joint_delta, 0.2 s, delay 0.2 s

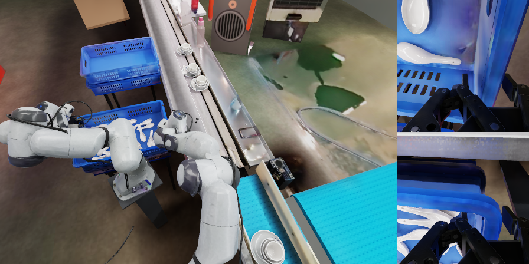R joints 49 62 26 -78 -9 144 -94, 230 423 -39, -20 24 -95, -34 -92 -16, 52. L joints -17 -60 131 -114 57 156 7, -174 904 -37, 22 28 -94, -94 32 -12, 52. Camera -19 -244 1051, 35 47 -81, 80 -59 0

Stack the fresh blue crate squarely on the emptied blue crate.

R476451515452504498496499 L549521462474483475527501
